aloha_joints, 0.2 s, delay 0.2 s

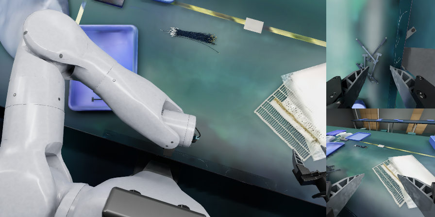R joints 5 50 -32 -120 51 6 35, 250 -395 175, 75 33 -58, 40 -92 0, 82. L joints 8 -70 28 -123 -113 59 42, 183 1 54, -2 -2 -100, -100 -6 2, 53. Camera 146 15 855, 15 4 -99, 29 -96 0
[0.145, -1.216, 0.481, -2.142, -1.972, 1.035, 0.740, 0.64, 0.084, 0.873, -0.561, -2.100, 0.882, 0.108, 0.613, 0.99]

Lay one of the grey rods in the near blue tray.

[-0.270, -1.591, 0.797, -2.053, -0.999, 0.689, -0.303, 0.48, 0.084, 0.873, -0.561, -2.100, 0.882, 0.108, 0.613, 0.99]
